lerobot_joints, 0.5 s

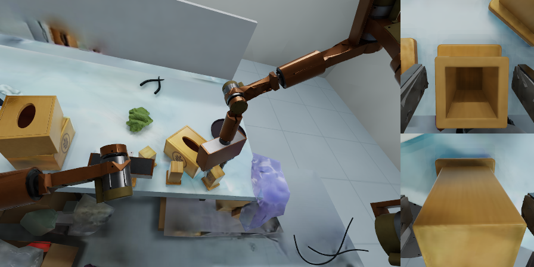R joints 48 52 -42 -103 102 56 63, 569 -338 73, -13 -4 -99, 17 -99 2, 61. L joints -8 95 -16 -81 -39 93 -73, 646 -59 49, 32 -12 -94, -35 -94 0, 50. Base. Head -27 53. Camera 332 -20 642, 52 -43 -74, -38 -89 25
{"right_j1.pos": 48.2, "right_j2.pos": 52.0, "right_j3.pos": -42.0, "right_j4.pos": -103.5, "right_j5.pos": 101.9, "right_j6.pos": 55.7, "right_j7.pos": 63.0, "right_grip.pos": 72, "left_j1.pos": -7.6, "left_j2.pos": 94.8, "left_j3.pos": -16.3, "left_j4.pos": -81.0, "left_j5.pos": -39.5, "left_j6.pos": 93.4, "left_j7.pos": -73.3, "left_grip.pos": 59, "forward.pos": 0.0, "left.pos": 0.0, "turn_left.pos": 0.0, "pan.pos": -27.3, "tilt.pos": 52.7}

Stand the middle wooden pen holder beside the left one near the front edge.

{"right_j1.pos": 52.0, "right_j2.pos": 50.5, "right_j3.pos": -41.4, "right_j4.pos": -105.2, "right_j5.pos": 104.2, "right_j6.pos": 58.8, "right_j7.pos": 62.2, "right_grip.pos": 72, "left_j1.pos": -9.3, "left_j2.pos": 94.9, "left_j3.pos": -17.7, "left_j4.pos": -82.9, "left_j5.pos": -40.8, "left_j6.pos": 96.3, "left_j7.pos": -73.5, "left_grip.pos": 59, "forward.pos": 0.0, "left.pos": 0.0, "turn_left.pos": 0.0, "pan.pos": -27.2, "tilt.pos": 52.7}
